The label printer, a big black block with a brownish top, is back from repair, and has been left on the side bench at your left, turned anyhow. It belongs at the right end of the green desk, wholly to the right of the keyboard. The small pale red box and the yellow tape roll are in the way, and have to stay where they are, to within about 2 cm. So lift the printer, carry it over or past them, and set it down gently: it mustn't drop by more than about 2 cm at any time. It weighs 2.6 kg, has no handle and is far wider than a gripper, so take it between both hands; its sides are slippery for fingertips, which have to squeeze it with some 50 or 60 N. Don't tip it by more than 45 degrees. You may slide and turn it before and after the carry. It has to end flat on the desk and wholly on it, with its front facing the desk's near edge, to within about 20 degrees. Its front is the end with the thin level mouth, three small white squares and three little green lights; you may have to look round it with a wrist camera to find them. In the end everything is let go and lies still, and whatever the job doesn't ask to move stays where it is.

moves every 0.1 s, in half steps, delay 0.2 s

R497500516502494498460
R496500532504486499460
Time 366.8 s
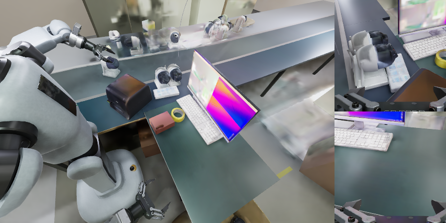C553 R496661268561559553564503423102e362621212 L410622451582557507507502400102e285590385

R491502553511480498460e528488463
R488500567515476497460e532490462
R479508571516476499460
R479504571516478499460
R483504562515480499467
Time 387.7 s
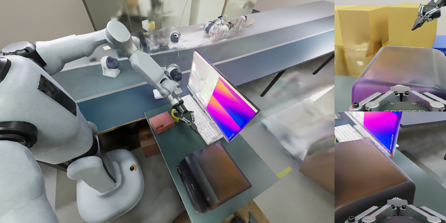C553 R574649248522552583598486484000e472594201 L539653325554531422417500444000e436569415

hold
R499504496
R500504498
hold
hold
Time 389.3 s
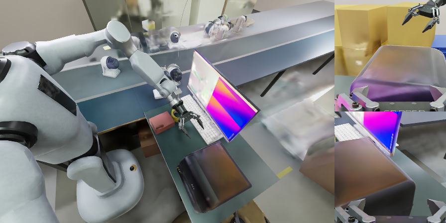C553 R574650248522552582598486483099e472593201 L538653325553531421417500444100e436569415

hold
hold
hold
hold
hold
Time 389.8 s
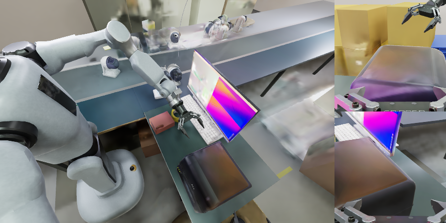C553 R574650248522552582598486483101e472593201 L538653325553531421417500444101e436569415

hold
hold
hold
hold
hold
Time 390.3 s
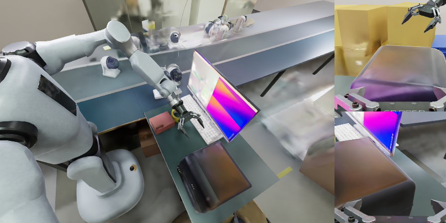C553 R574650248522552582598486483101e472593201 L538653325553531421417500444101e436569415

hold
hold
hold
hold
hold
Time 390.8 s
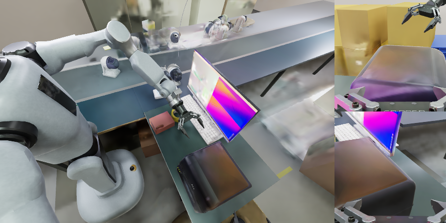C553 R574650248522552582598486483101e472593201 L538653325553531421417500444101e436569415

done
